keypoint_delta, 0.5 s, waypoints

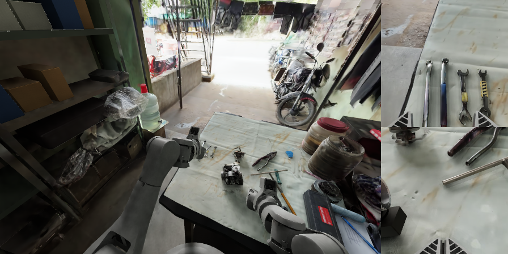R 295 632 351, 20 70 68, 96 1 -29, 2. L 44 538 536, 22 68 70, 96 0 -29, 59. Base. Camera 649, 0 59 81, 100 0 0

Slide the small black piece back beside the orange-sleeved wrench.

R509500498466500501459500512 L500500500504500499496500501 B500500500
